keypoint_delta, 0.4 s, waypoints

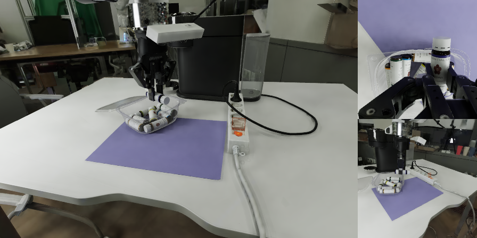R -72 191 522, -3 100 0, -74 -2 -68, 23. Camera 306, -2 46 89, 100 5 0

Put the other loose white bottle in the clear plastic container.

R431514528488500485524501513
